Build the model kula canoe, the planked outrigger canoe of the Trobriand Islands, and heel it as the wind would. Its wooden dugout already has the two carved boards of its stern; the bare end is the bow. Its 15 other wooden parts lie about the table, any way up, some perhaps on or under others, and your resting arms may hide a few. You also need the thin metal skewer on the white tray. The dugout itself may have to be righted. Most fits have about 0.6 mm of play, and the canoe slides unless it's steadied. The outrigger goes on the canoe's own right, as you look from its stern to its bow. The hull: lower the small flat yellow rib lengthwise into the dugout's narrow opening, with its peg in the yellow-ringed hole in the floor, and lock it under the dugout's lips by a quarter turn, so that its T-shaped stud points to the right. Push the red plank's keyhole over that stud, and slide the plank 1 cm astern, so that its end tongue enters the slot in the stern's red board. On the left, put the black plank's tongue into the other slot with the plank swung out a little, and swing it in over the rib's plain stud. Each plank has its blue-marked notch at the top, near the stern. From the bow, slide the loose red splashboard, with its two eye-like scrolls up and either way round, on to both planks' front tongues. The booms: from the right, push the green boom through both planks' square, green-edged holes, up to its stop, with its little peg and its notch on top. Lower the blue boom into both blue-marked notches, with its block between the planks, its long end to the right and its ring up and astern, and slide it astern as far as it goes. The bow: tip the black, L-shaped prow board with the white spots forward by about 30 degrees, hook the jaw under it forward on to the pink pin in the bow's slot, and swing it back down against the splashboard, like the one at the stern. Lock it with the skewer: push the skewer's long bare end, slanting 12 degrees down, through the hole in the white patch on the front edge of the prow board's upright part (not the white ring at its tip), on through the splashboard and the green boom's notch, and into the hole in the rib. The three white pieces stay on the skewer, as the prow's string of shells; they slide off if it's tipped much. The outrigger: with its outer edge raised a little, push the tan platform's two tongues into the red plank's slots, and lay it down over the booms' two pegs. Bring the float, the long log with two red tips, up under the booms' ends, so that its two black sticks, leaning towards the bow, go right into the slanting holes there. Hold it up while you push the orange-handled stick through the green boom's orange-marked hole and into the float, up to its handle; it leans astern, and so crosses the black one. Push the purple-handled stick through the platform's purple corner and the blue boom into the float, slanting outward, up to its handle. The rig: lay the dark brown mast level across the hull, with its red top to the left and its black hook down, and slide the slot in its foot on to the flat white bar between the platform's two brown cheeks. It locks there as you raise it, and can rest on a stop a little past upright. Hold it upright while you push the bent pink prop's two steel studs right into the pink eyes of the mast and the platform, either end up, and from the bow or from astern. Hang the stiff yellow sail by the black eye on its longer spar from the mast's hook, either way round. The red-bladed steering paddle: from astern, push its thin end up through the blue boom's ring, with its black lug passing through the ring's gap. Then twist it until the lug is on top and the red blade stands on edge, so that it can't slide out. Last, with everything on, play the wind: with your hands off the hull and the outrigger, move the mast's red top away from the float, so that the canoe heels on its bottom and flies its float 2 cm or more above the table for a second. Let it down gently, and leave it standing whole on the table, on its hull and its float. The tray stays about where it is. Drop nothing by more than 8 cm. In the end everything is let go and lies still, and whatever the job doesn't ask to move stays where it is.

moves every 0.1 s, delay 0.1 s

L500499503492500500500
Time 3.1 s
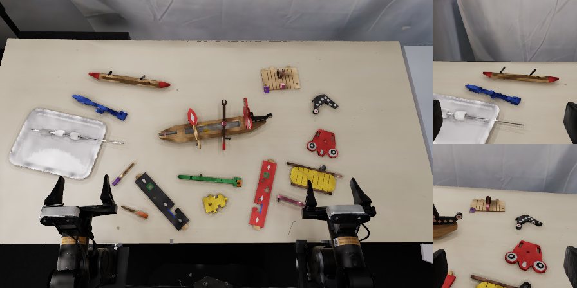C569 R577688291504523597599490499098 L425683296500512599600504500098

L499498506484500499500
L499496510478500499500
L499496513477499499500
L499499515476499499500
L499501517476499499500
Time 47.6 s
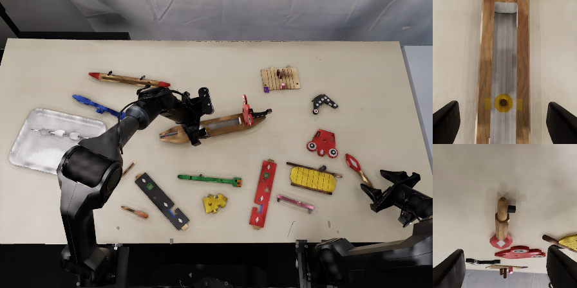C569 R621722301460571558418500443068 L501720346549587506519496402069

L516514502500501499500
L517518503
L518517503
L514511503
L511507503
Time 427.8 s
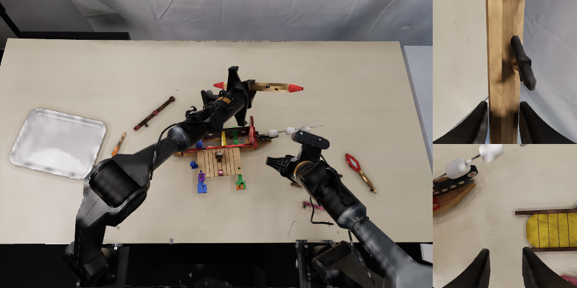C569 R557699305506592540596506472026 L532696361554541573477423560023

R494486509504514511505 L492504463502484499490
R494486509504514511500 L485507464502483502490
R497490507503509507500 L485505478502487502490
R497488507503510508500 L480506479502488504490
R496486508503512510500 L476508476502487506490
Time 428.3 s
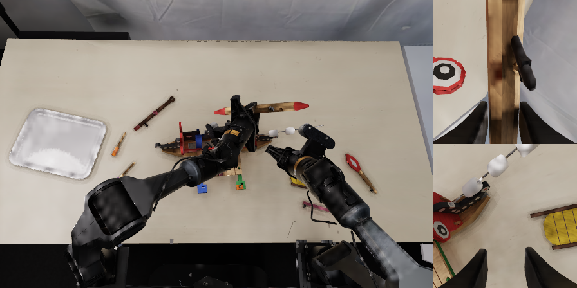C569 R554694308501590543588520457030 L532697345542539582465424554023

R495485508503512511500 L473509478502487507490
R495484509503513512500 L472510474502487508490
R495483509504514513500 L469510473501487509490
R495485508503513511500 L470508477502489509490
R495482509503514513500 L478506488501493507490
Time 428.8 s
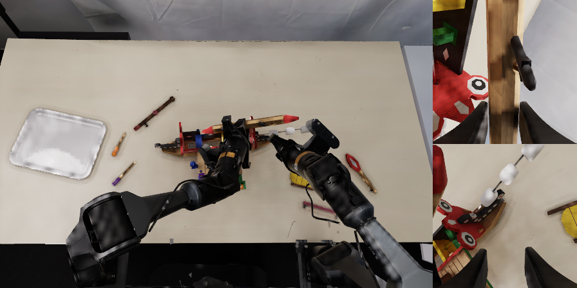C569 R551689311495588547576533445030 L523699333526541588462421548023

R494479510504516515500 L486503497502496505490
R493476511504517517500 L491502501502498504490
R493475511503518518500 L492502502502498504490
R492476512503518519505 L493502501501498503490
R492477513503517519505 L493502501501498503490
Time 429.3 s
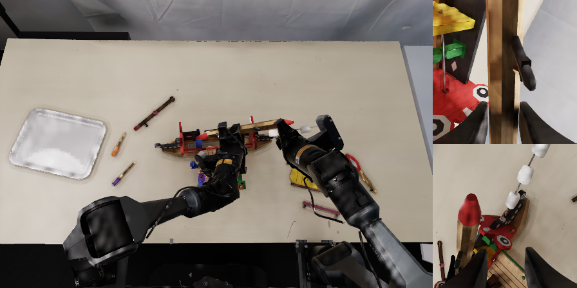C569 R548680314488585552554550432031 L520700331521541589462420546023

R495485510502512513500 L494502501501499503490
R496495511502507508500 L496501501
R497503513502504505500 L498501501
R497507515502503504500
R497509514502503503500
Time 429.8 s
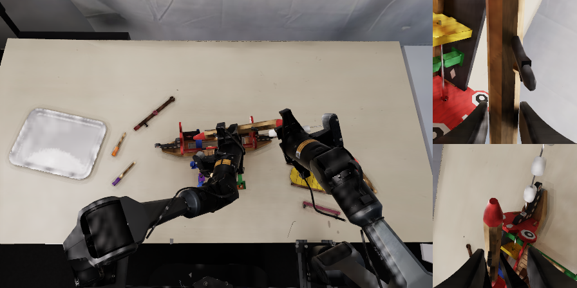C569 R545676318483581555537557427035 L519700331519541589464418545023

R498510512501503502500
R498511510
R499511510
R499511510500501501500
R499509509
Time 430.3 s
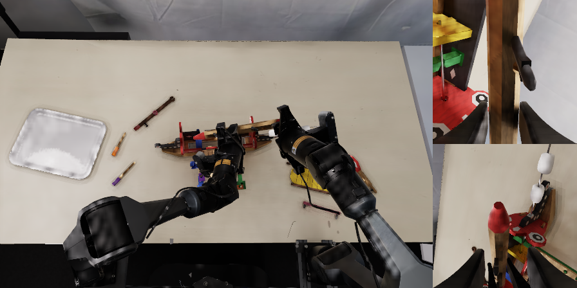C569 R544679321482581556533559426035 L519700331519541589464418545023

R501507507
R501506505
R501505504
R501505503
R501505503
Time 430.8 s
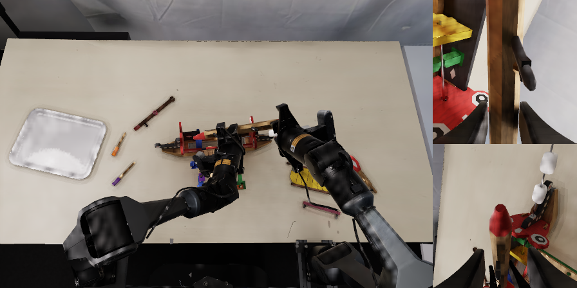C569 R544680322481580556533559426035 L519700331519541589464418545023

R502504503
R501503502
hold
hold
hold
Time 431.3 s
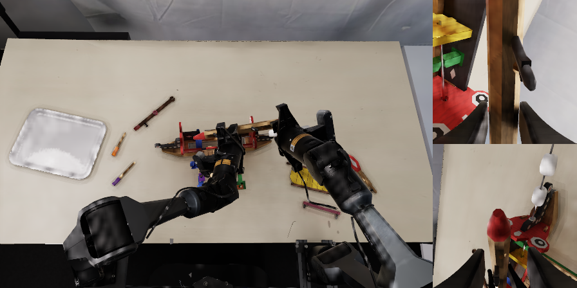C569 R544681323482580556532559426035 L519700331519541589464418545023

hold
R498504506502501500500
R497507511503501500500
R496508513503501501500
R496505509
R496505507
